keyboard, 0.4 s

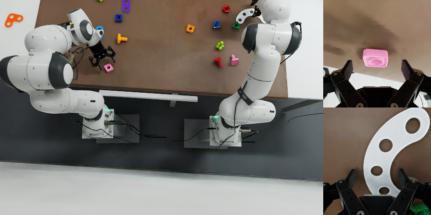R 588 1164 878, 0 100 0, 0 0 -100, 81. L -323 1157 494, 30 83 -48, 85 0 53, 88. Camera 1178, 0 98 20, 100 0 0

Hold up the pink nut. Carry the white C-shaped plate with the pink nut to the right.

R> f8 w1 e1 L> f2 s1 x7
